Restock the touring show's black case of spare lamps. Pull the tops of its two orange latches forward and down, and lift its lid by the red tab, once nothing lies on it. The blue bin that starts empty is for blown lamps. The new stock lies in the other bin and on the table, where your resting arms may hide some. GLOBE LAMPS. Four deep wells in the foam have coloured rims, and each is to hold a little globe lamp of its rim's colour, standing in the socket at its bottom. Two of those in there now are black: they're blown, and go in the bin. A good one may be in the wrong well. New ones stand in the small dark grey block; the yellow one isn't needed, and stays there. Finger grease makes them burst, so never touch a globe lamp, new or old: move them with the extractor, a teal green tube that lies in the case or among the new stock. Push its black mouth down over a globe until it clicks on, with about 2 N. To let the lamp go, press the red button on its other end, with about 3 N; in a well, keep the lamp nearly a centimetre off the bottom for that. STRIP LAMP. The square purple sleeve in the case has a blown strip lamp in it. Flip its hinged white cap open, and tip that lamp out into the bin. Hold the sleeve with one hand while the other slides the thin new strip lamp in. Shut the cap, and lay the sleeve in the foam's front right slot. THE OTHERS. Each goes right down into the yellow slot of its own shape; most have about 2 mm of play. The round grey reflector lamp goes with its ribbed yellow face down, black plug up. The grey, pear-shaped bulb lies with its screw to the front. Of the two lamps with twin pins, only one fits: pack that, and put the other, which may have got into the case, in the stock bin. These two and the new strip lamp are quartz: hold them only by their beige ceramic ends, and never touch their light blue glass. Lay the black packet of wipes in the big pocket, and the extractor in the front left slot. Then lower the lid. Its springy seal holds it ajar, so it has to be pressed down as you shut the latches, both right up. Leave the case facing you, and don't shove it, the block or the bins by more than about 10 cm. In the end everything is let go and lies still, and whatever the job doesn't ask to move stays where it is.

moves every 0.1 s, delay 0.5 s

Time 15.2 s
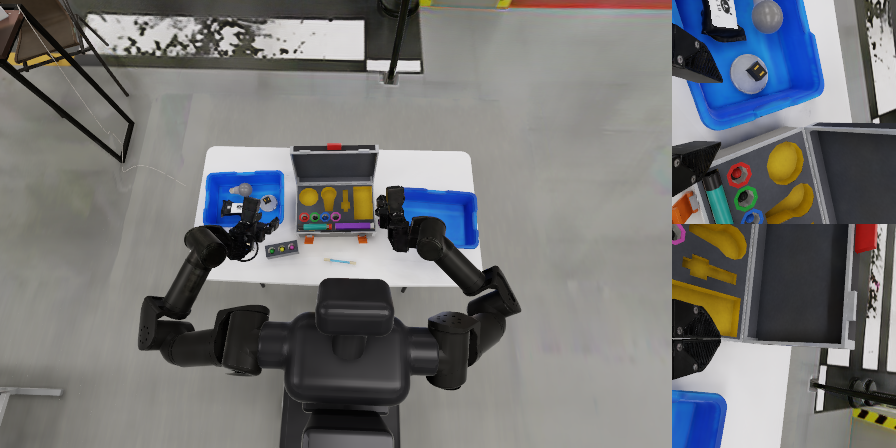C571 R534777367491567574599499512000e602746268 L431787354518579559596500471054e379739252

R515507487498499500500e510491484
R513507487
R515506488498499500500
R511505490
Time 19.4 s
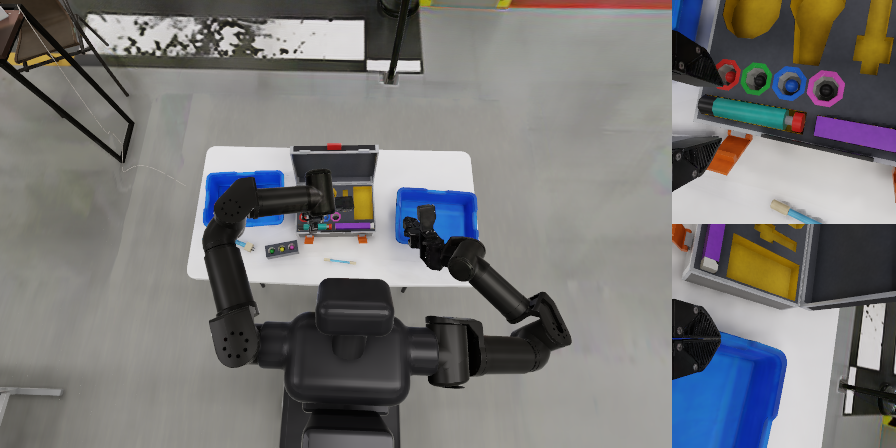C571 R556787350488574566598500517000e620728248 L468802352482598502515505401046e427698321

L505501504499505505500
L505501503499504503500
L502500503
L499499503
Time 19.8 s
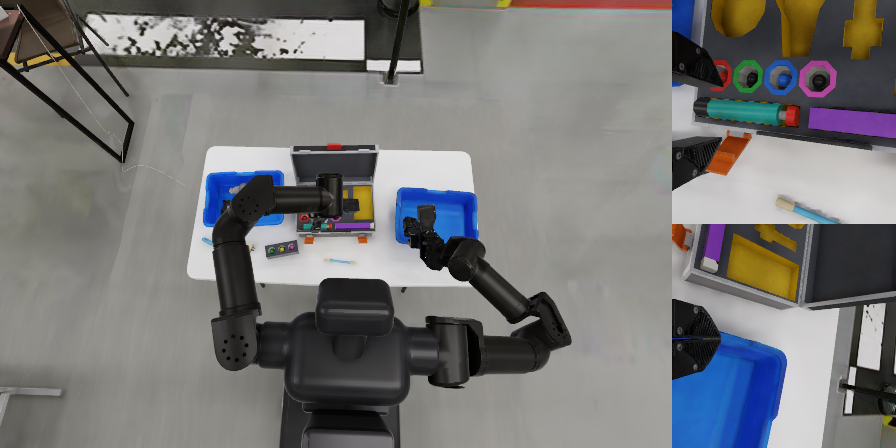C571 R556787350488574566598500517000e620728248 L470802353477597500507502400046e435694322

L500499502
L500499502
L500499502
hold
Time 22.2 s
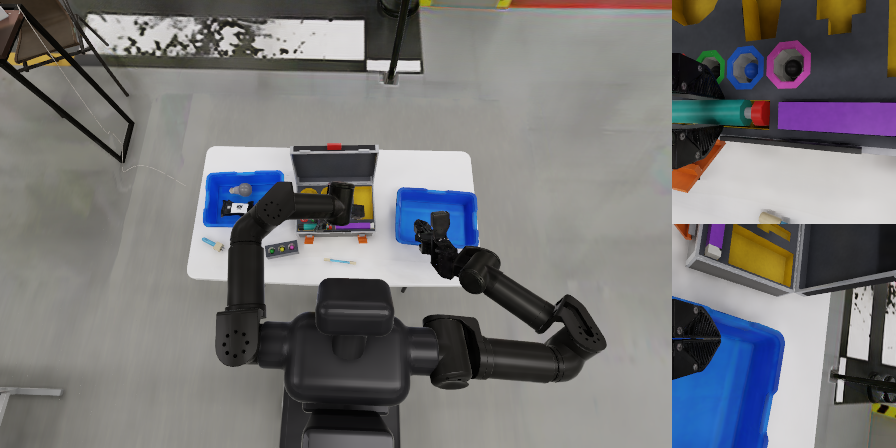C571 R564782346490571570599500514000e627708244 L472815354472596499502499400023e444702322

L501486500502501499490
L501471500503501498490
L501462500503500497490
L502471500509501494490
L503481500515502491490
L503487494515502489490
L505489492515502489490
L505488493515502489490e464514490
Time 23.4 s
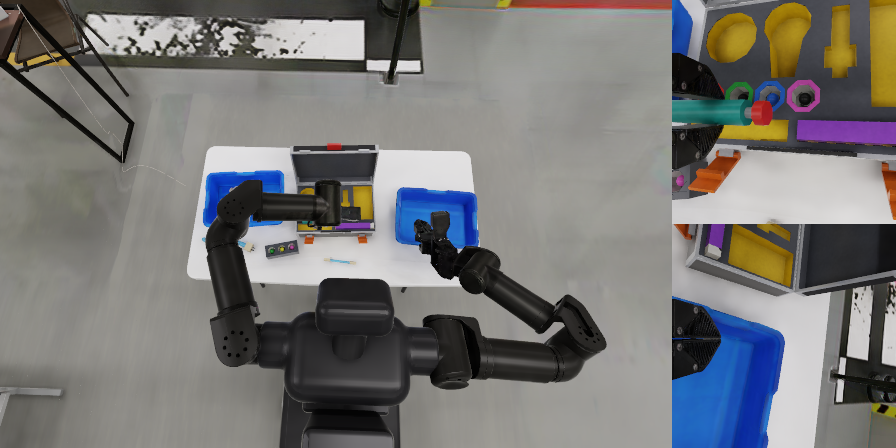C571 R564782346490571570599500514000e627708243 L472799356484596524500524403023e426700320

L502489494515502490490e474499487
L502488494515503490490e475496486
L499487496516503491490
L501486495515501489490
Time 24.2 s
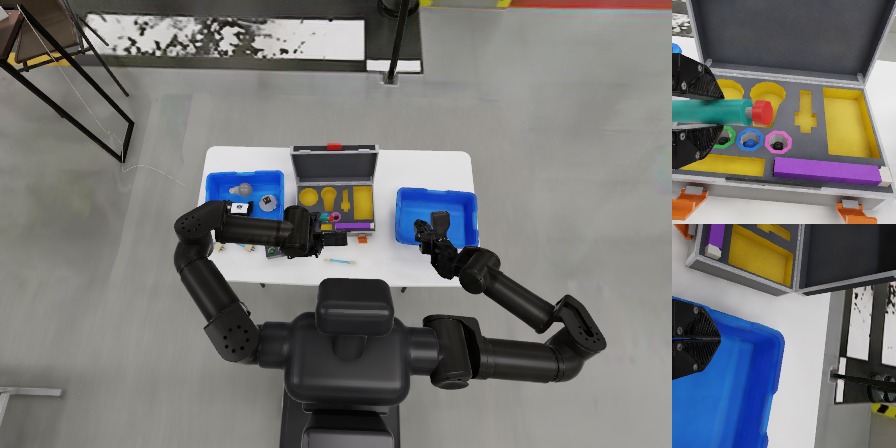C571 R564782346490571570599500514000e627708243 L475788355513573567508567426023e401707310

L506487497503495482490
L506492499501495482490
L508495501499495481490
L506501503497494481490
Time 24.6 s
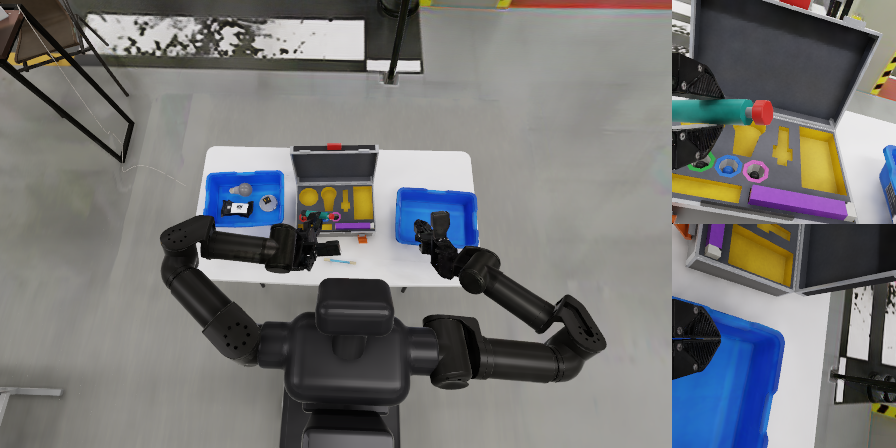C571 R564782346490571570599500514000e627708243 L476781354524555580524577440023e391711301

L507503504496495482490
L508508506495496482490
L508510509495496481490e497517488
L508515510494498482490e498518487
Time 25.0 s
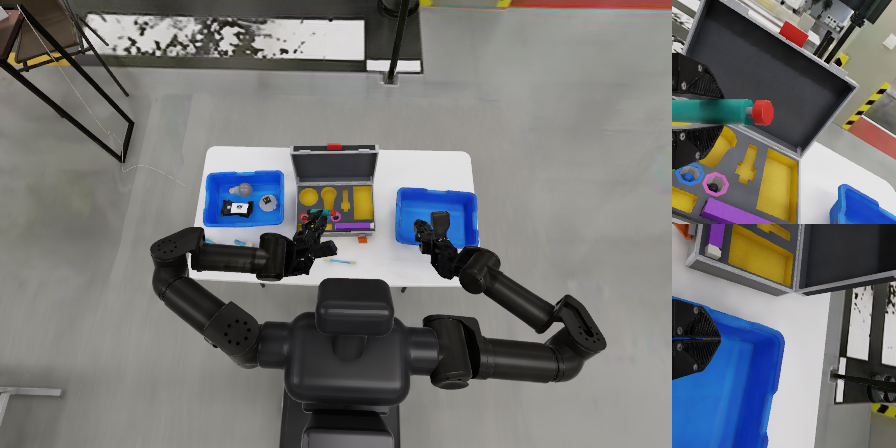C571 R564782346490571570599500514000e627708243 L480775354532543584548570447023e385714294

L507518510493500482490
L506520511492503483490
L505521511492506484490
L504519512493507485490
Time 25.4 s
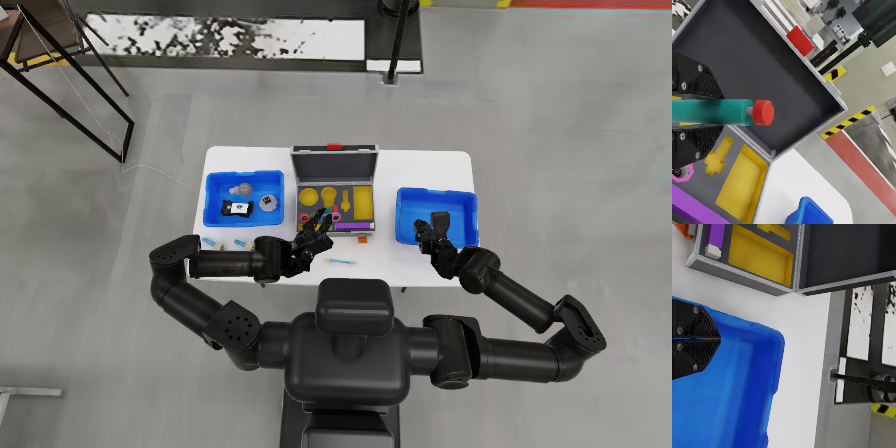C571 R564782346490571570599500514000e627708243 L484776356538538585568551447023e383718289

L504519511493507486490
L502512507496505491490
L500512505498502495490
L502512503498502496490
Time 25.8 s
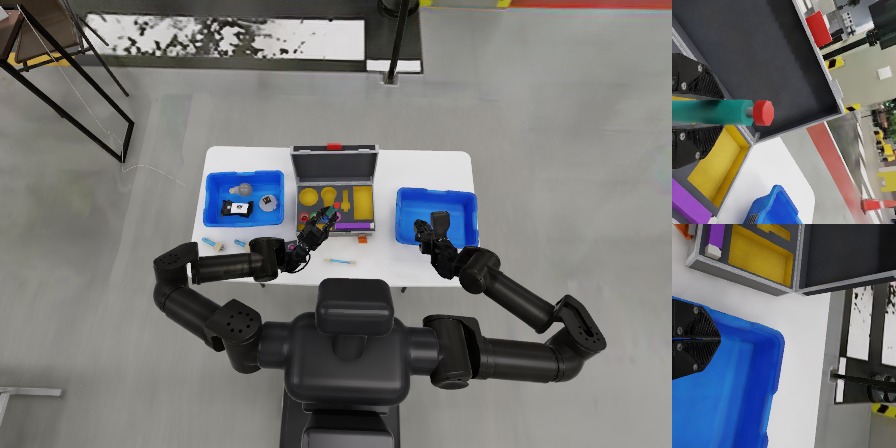C571 R564782346490571570599500514000e627708243 L488782359550535579576525440023e383724286

L502513502498502497490
L501510502499502497490
L502508501499502497490
L501508501
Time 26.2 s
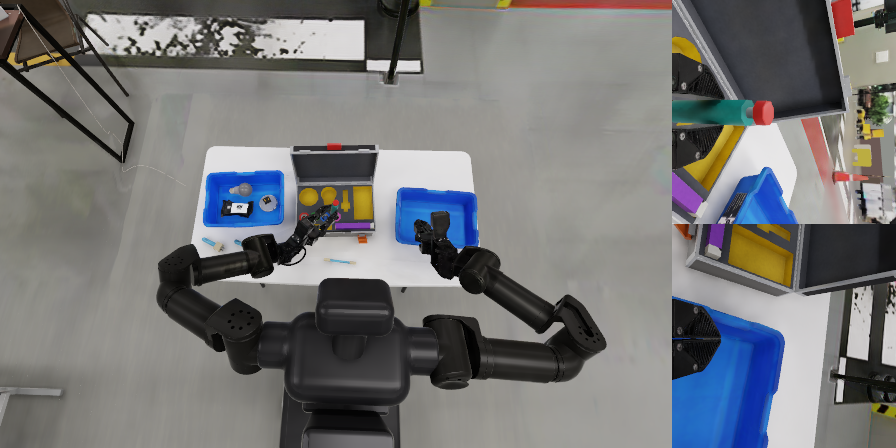C571 R564782346490571570599500514000e627708243 L490788363562531572574508433023e384727285

L501507501499501498490
L502507501498502497490
L501506501
L500502501
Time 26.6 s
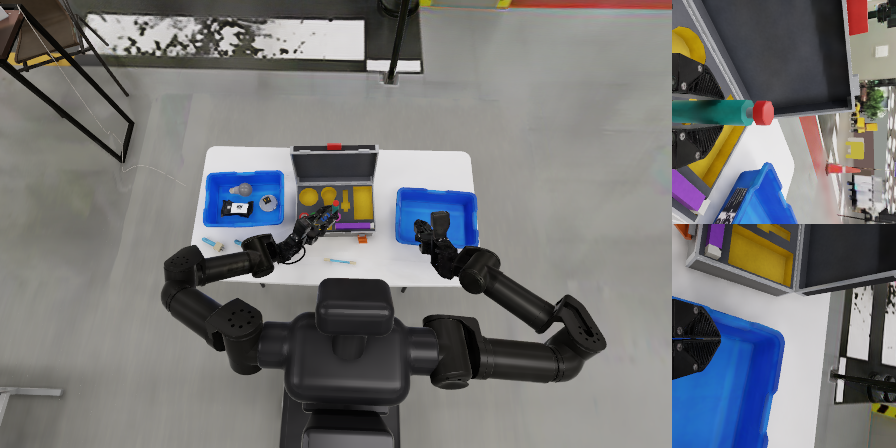C571 R564782346490571570599500514000e627708243 L491792364566529570572504431023e386730285

hold
Le500504496
Le500504496
hold
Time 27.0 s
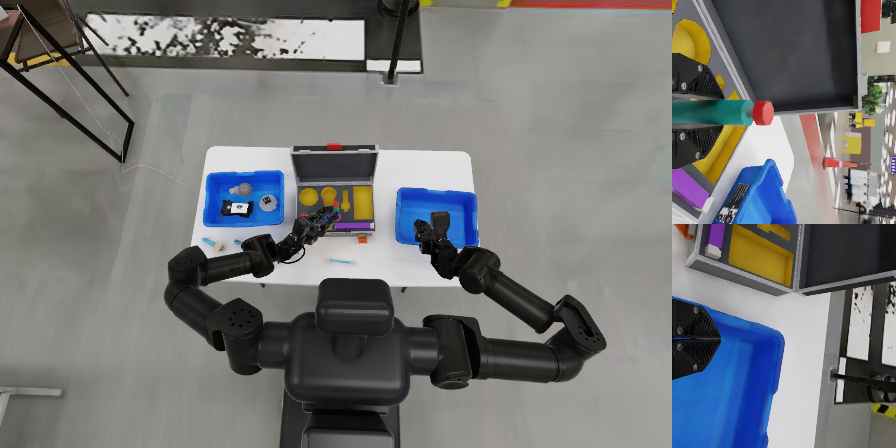C571 R564782346490571570599500514000e627708243 L491795364568528568571500429023e387732285

hold
hold
hold
hold
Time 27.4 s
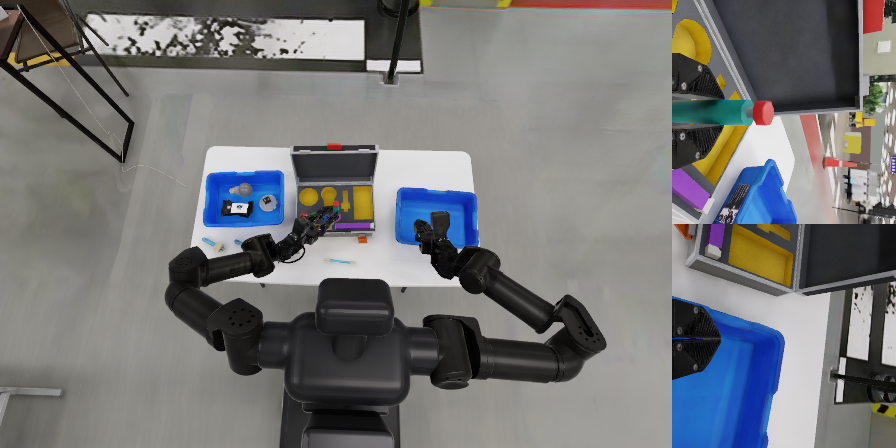C571 R564782346490571570599500514000e627708243 L491795364568528568571500429023e387732285

hold
hold
L500501500
L499501499
L499502499
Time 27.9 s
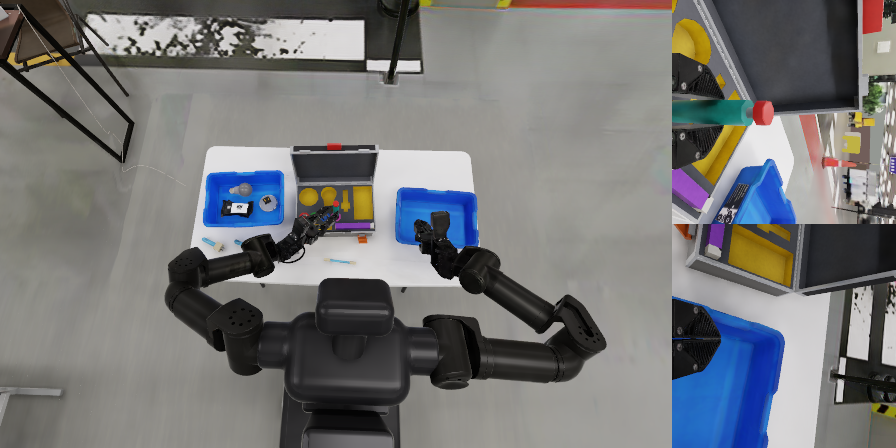C571 R564782346490571570599500514000e627708243 L491795364568528568570500429023e387732285

L498502499
L499504499
L499507500
L500509500
L501509499
L501506499
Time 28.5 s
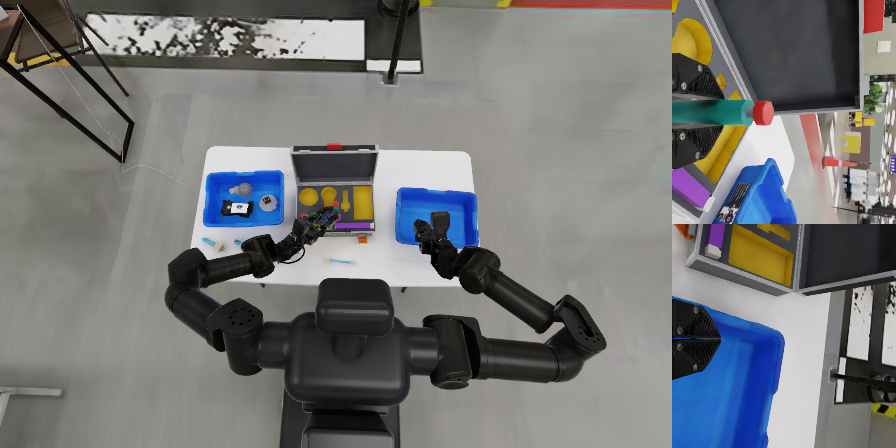C571 R564782346490571570599500514000e627708243 L491796364568528567570500429023e387733284

L500507499
L501507500
L501508499
L501507499
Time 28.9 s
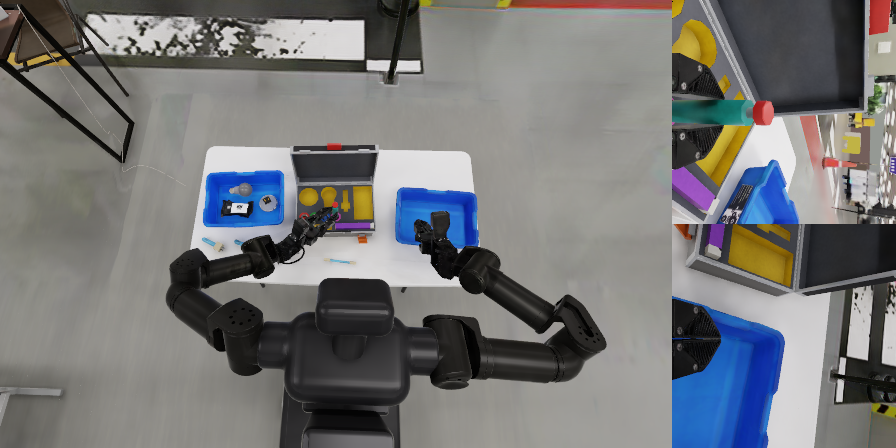C571 R564782346490571570599500514000e627708243 L490798364568528568571500429023e387734284

L500508499
L500508499
L500507499
L501506499
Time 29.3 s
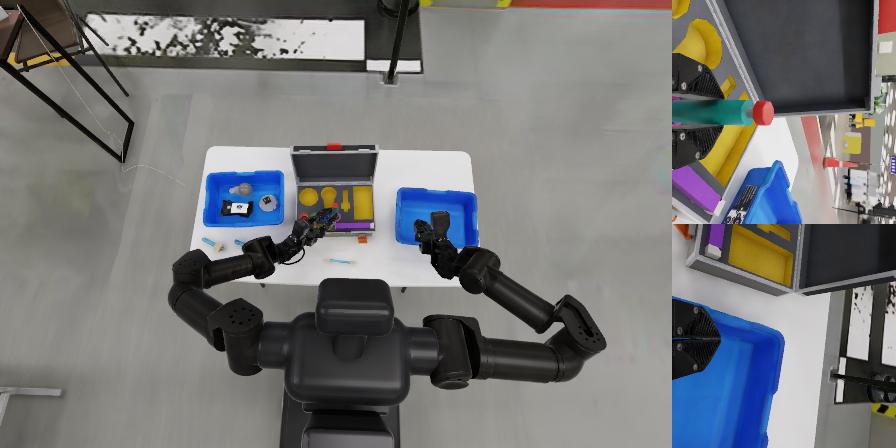C571 R564782346490571570599500514000e627708243 L490800364568528568571500429023e388735284

L501506499
L500505499
L499505499
L499505499
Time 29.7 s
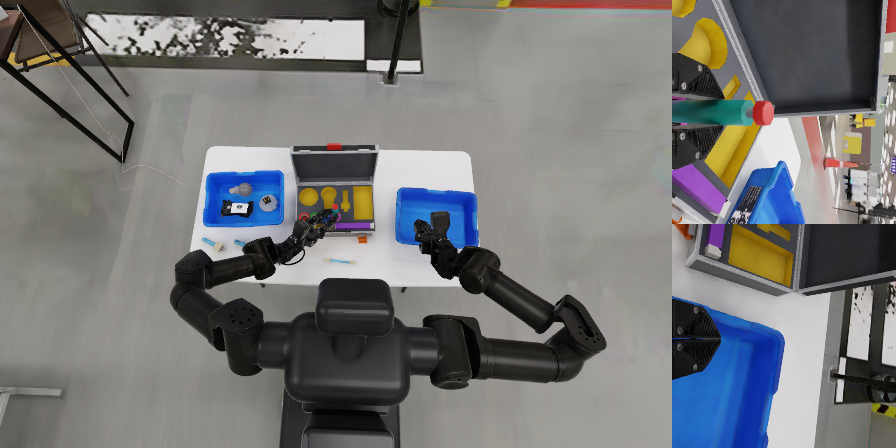C571 R564782346490571570599500514000e627708243 L490802364568528568571500429023e389736284

L499505499
L500500500500500500490
hold
hold
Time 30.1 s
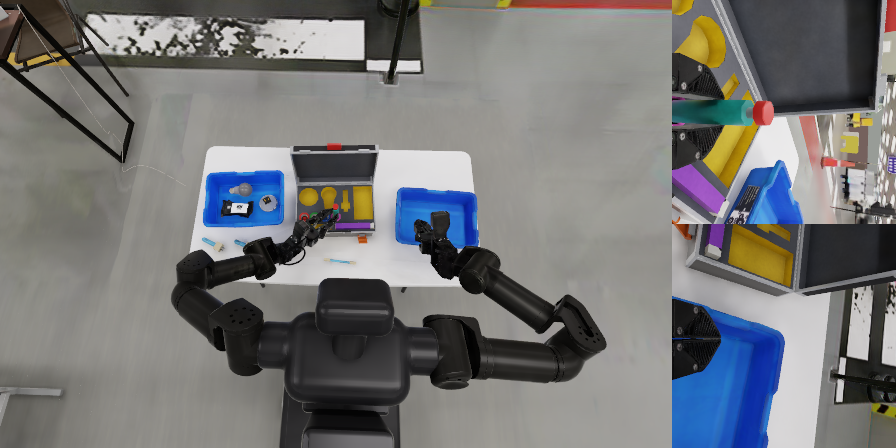C571 R564782346490571570599500514000e627708243 L491802364568527568570500429023e390736284

hold
L500492501
L500483502
L501471503
L501465503
L512465501
L523469500501501500490
L530471497501503499490
L519480499e503501503
L521486499500502499490e506505504
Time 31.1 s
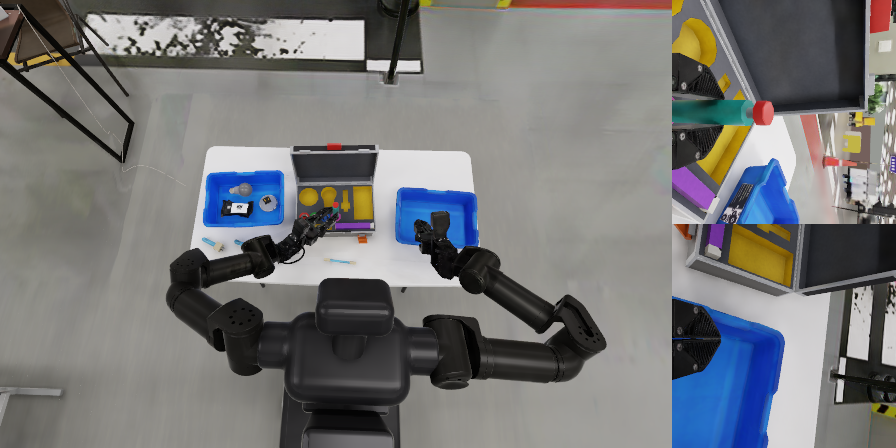C571 R564782346490571570599500514000e627708243 L491796364568528567570500429023e387733285

L528488497
L537482496501503499490
L524487498
L524491500
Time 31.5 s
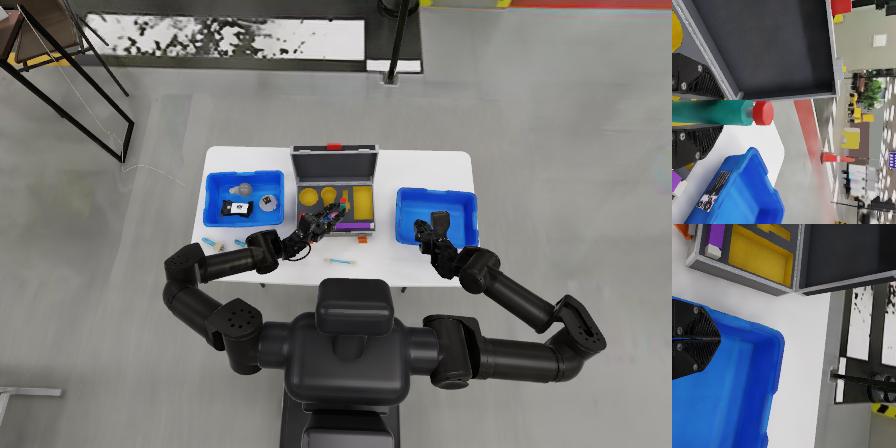C571 R564782346490571570599500514000e627708243 L498785364570528566569500428023e387730287

L531494498500501500490
L540490496500503499490
L523493500
L523496500501502500490e515510505
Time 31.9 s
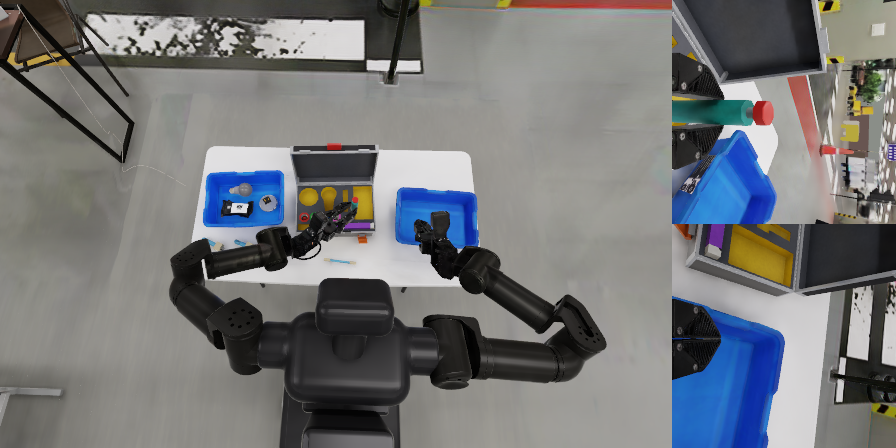C571 R564782346490571570599500514000e627708243 L509780362572527564567500425023e391732290

L530499499500502501490e521514506
L539498496500503499490
L524498499
L522503499500501500490
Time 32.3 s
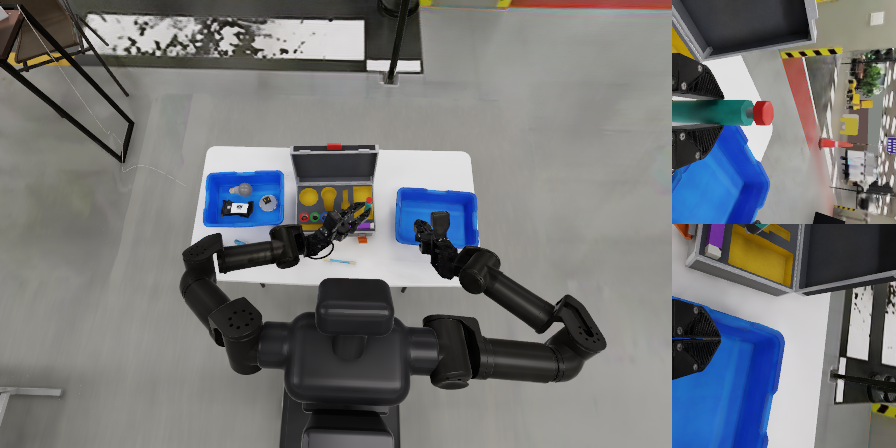C571 R564782346490571570599500514000e627708243 L521778361574527562565499424023e397735295

L529506499500502501490
L538505496
L524504498
L523507498500502500490
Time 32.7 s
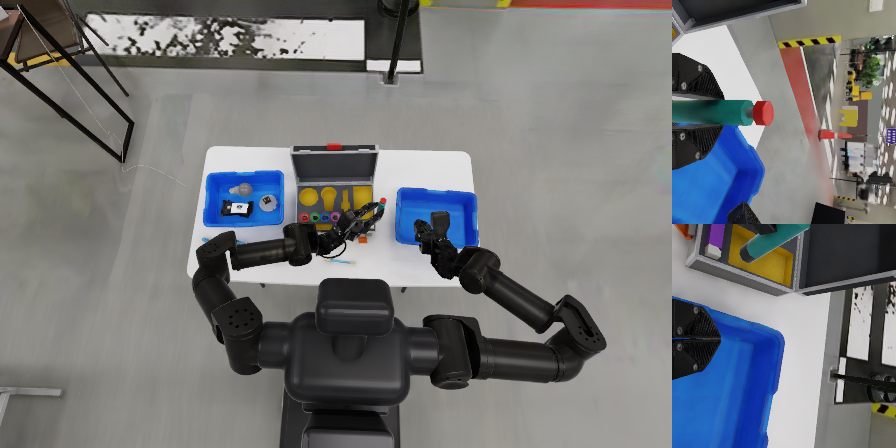C571 R564782346490571570599500514000e627708243 L533777360576527559562500421023e405739298

L527513498
L535515495500503500490e532517497
L523511496e521513495
L517516499
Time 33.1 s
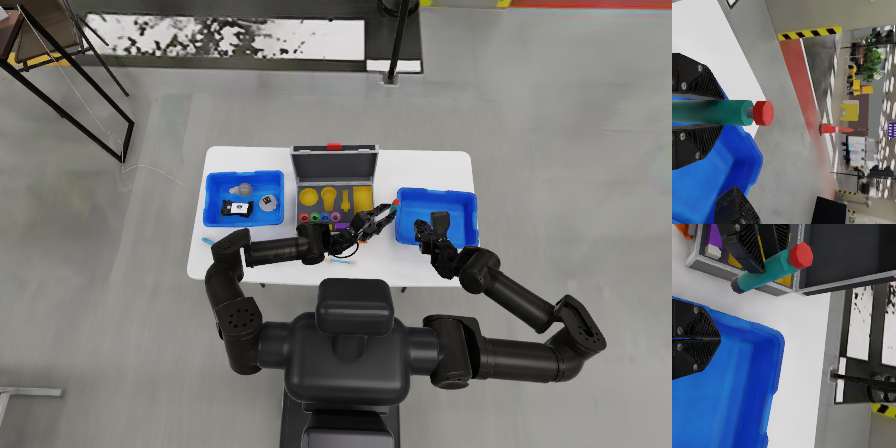C571 R564782346490571570599500514000e627708243 L544779359577527558560500420023e414742301

L520522500500501500490
L525528496
R499501509 L513534498
R499502517 L504538499
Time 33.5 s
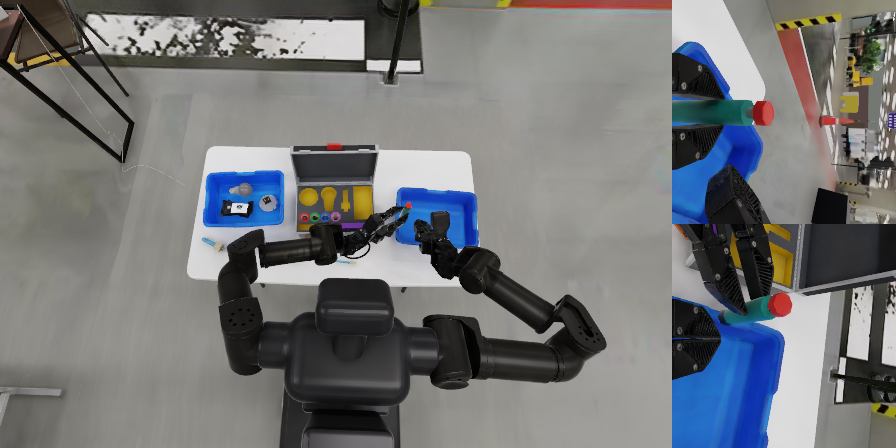C571 R564782346490571570599500514000e627708243 L555783357579528555557500418023e424746301

R499500523 L498539500
R500499518 L500526499
R500503517 L501512499e505507492
R500507518 L501502500e502504495
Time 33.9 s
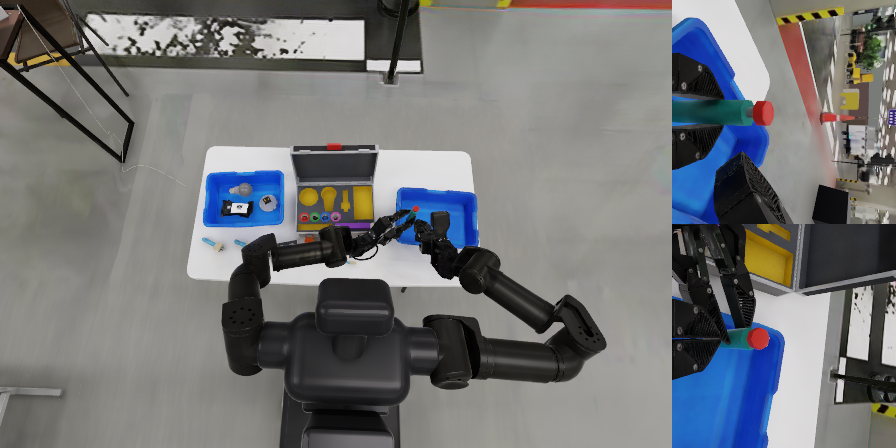C571 R564782346490571569599500514000e627709244 L563792357580527554556500417023e433750299

R499507517
R499504513
R500505507
R501507503
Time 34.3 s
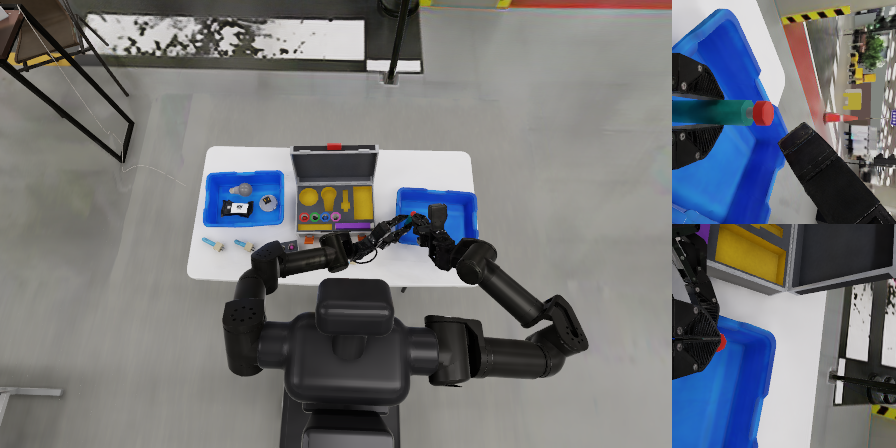C571 R563783353490571570599500514000e624720246 L563804357579528554556501417023e438754295

R501509500
R501509500
R500507499
R500507499
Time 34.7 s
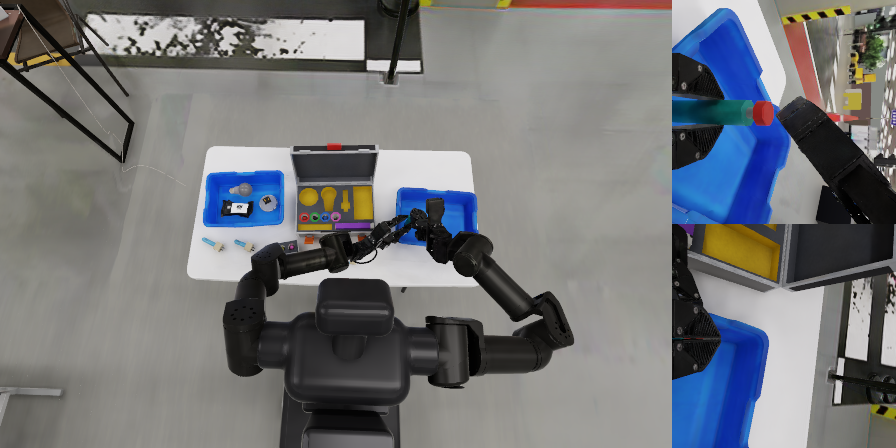C571 R562785358490571570599500514000e621727249 L563804357579528554556500417023e438755294

R500509499
R501509498
R501506498
R501503499
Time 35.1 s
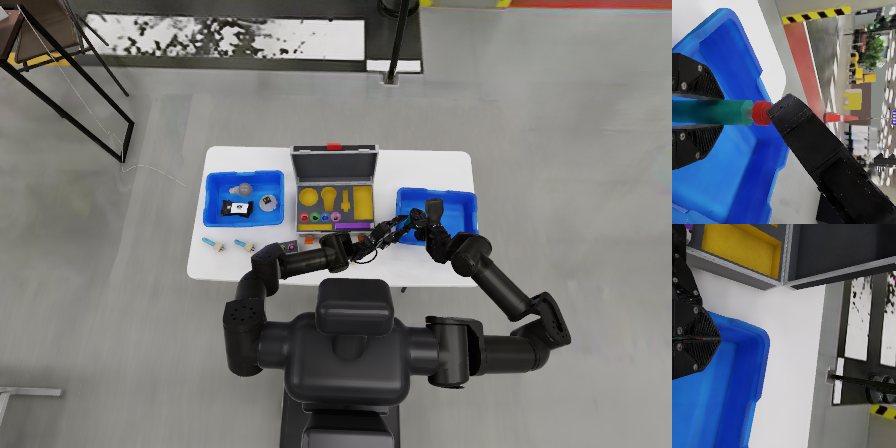C571 R562788359490571570599500514000e620728249 L563804357579528554556500417023e438755294

R500503499
R500502499
R500502499
R501502499
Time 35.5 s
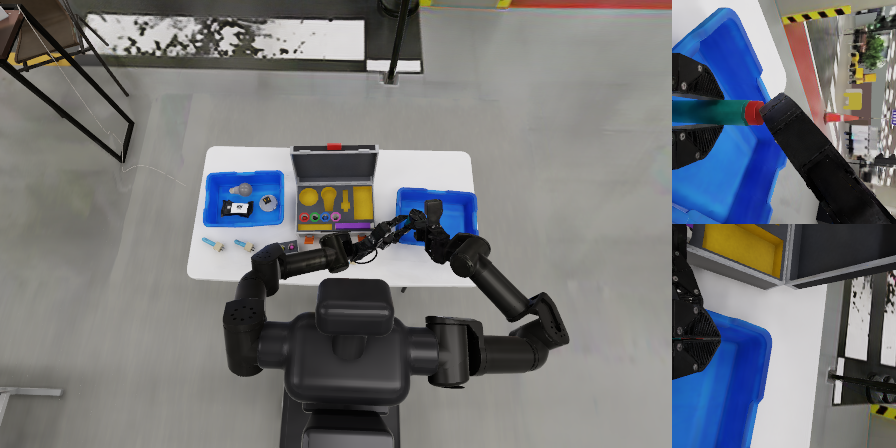C571 R562790359490571570599500514000e620729249 L563804357579528554556500417023e438755294

R501502499
R501502499
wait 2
R501489491
R503476482
R501479489
R501487487 L500486500
R501490479 L499472500
R502489474 L499461501
R499493483 L498477501
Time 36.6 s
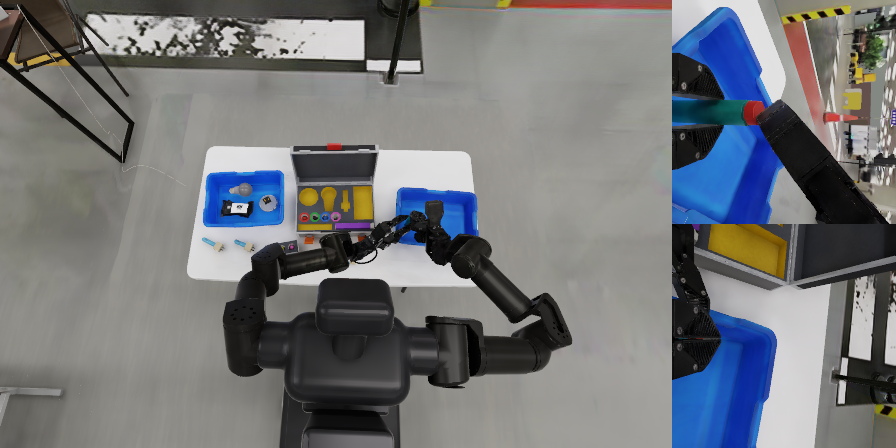C571 R563788356490572569599501514000e621726248 L563804357579528554556500417023e438755295

R495498482 L487483501
R496498487 L486494502
R496501478e493550454 L480488505
R495501474e490584426 L477483501500498500490
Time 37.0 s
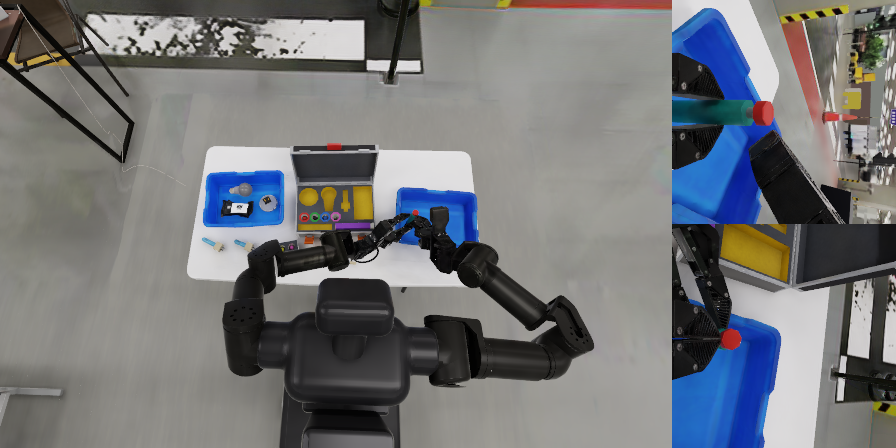C571 R565783349491571570599500513000e625713245 L563797357579528554556500417023e435753296

R492495483e490586430 L466483505500497500490e469496494
R490495488e489584437 L466486503500498500490e468497491
R490494494e489582443 L463490503
R491494498e489579449 L478495501
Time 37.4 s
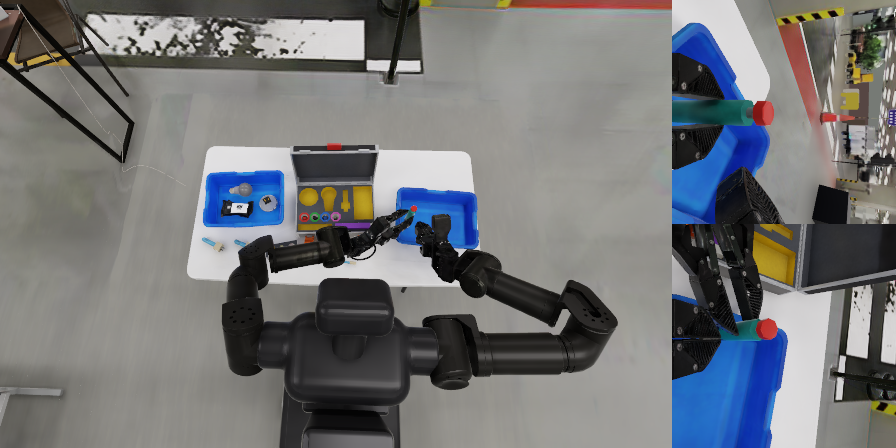C571 R565782343491571569599500513000e627693249 L560789357580527554556500417023e429750298

R492494500e488576453 L477497501499498501490
R492494502e488572457 L470496501
R493494503e488569460 L461496505500497501490
R494494503e489565463 L476498502e482498489
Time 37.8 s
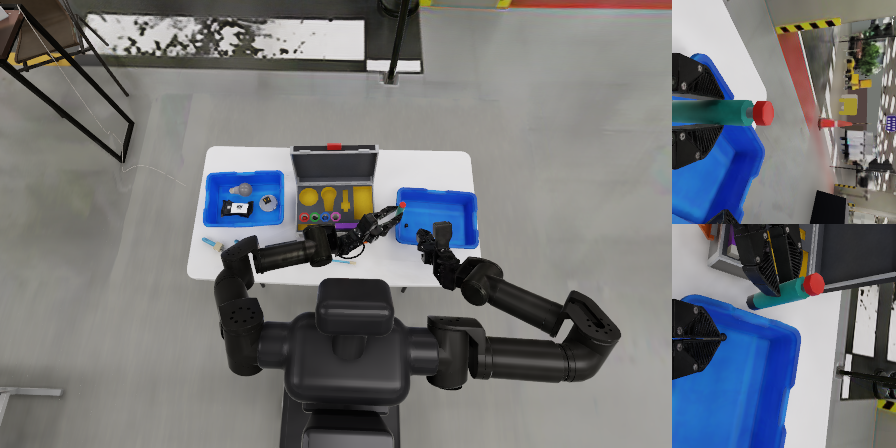C571 R566783337492572569599499513000e628694244 L547782358578527556558500419023e418748297

R494494504e489561466 L476500501500498500490e483499487
R492494505e489556471 L469501501
R488494506503499502500e490549479 L460502504499497501490
R482493507503498503500e492538490 L476501501
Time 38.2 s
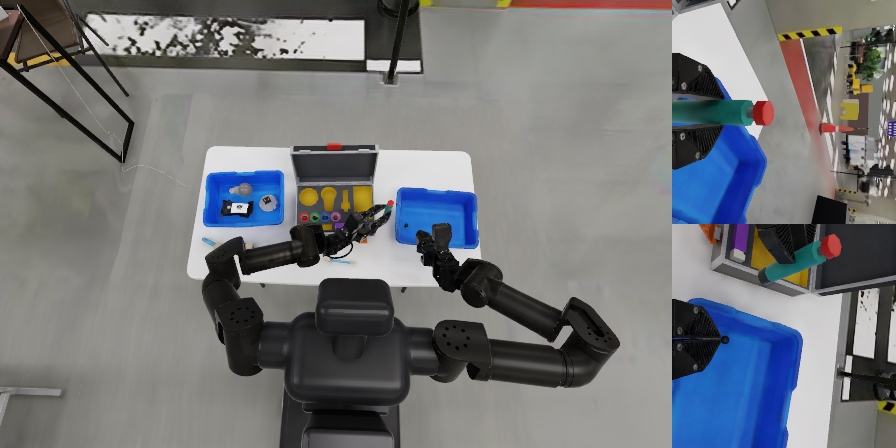C571 R565783336491572569599500513000e628698240 L536780359577527558560500420023e409745294

R484492507503498503500e496520499 L476502500
R494493506 L469502501500498500490
R498495503 L459505504500497501490
R499495503 L476504500
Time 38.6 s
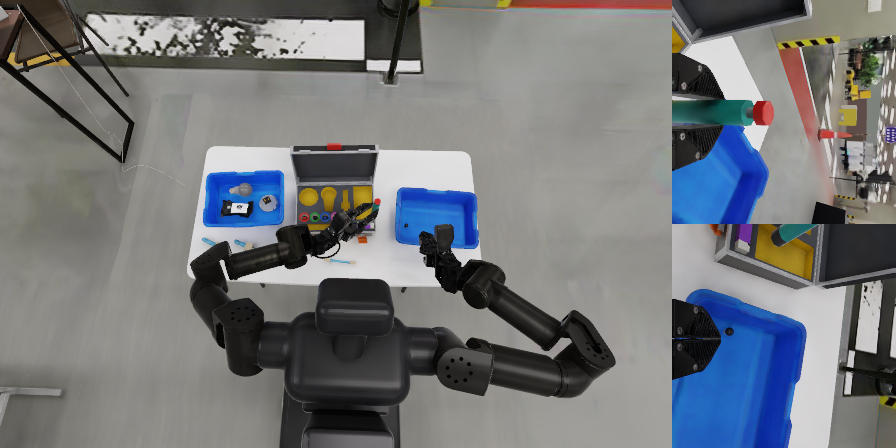C571 R568784335493573568599498512000e627705234 L525779360575527560562501422023e400743290

R499495503 L475505502499498501490e487497486
R499496503 L470505501e485495482
R498497502 L460509503499497501490
R499498501 L474507502
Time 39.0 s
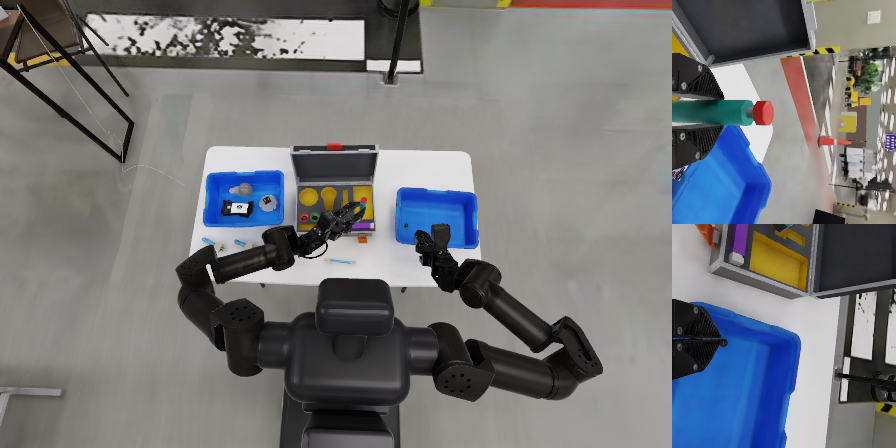C571 R564783336490571569599500514000e625714232 L513778361574527562564501423023e392739285

L475509501
L469510502499498500490
L459515504499496501490
L475511501
